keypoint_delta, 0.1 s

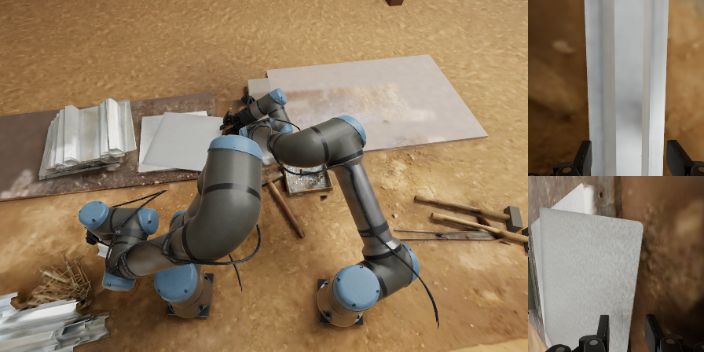R -184 1032 924, -80 60 -4, 60 80 2, 34. L -460 1034 344, -1 100 0, 28 0 96, 65. Camera 1074, 0 84 54, 100 0 0

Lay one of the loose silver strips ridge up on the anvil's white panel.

R494507499497497499502504499 L500504500502499503499499495
